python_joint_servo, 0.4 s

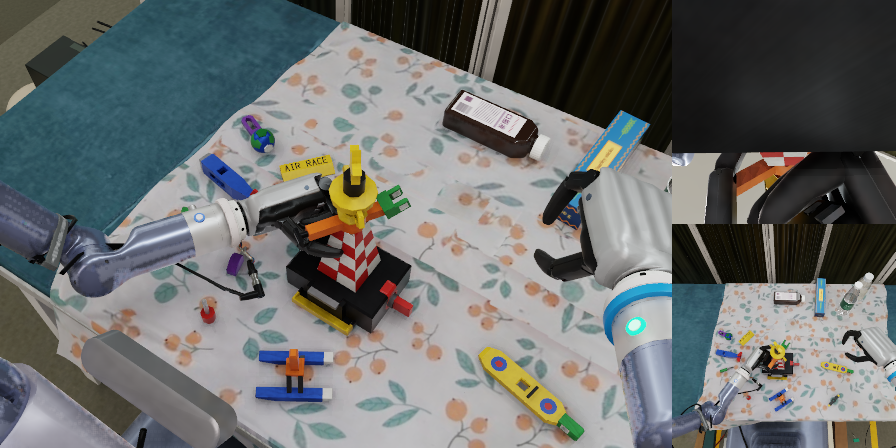R joints 5 -47 64 -122 -51 14 -18, 403 -212 305, -1 75 -66, 93 25 27, 25, tips -36 71 128, -36 118 135, -33 84 80, -50 84 71, -68 90 65. L joints -38 -112 -18 -64 85 53 -42, 418 4 105, -3 -96 26, 100 -2 2, 41, tips 47 60 130, 50 122 137, 39 83 80, 54 84 68, 70 91 59. Camera 9 -247 822, 48 32 -82, 55 -83 0
right.servo_j([0.090, -0.822, 1.120, -2.130, -0.893, 0.248, -0.306])
right.gripper.move(0.025)
right.move_thumb(-0.036, 0.071, 0.128)
right.move_index(-0.036, 0.118, 0.135)
right.move_middle(-0.033, 0.084, 0.080)
right.move_ring(-0.050, 0.084, 0.071)
right.move_little(-0.068, 0.090, 0.065)
left.servo_j([-0.658, -1.955, -0.312, -1.117, 1.480, 0.920, -0.738])
left.gripper.move(0.041)
left.move_thumb(0.047, 0.060, 0.130)
left.move_index(0.050, 0.122, 0.137)
left.move_middle(0.039, 0.083, 0.080)
left.move_ring(0.054, 0.084, 0.068)
left.move_little(0.070, 0.091, 0.059)

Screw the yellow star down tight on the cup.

right.servo_j([0.090, -1.456, 1.670, -1.993, -1.154, -0.399, -0.671])
right.gripper.move(0.032)
right.move_index(-0.036, 0.117, 0.134)
left.servo_j([-0.657, -1.953, -0.313, -1.117, 1.477, 0.917, -0.736])
left.gripper.move(0.000)
